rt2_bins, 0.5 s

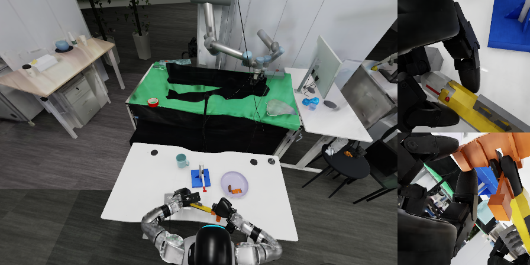R 258 -86 103, 51 -10 -85, 25 97 3, 23, tips -9 69 131, -7 101 128, -48 45 62. L 275 103 85, -31 -37 -88, -95 17 26, 27, tips 5 -71 131, 6 -103 130, -40 -46 63. Camera -86 56 1163, 66 2 -75, 5 -100 2

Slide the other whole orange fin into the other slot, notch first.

0 132 147 129 130 127 127 255 128 128 128 128 128 128 128 128 128 128 128 128 128 128 128 254 128 128 128 128 128 128 128 128 128
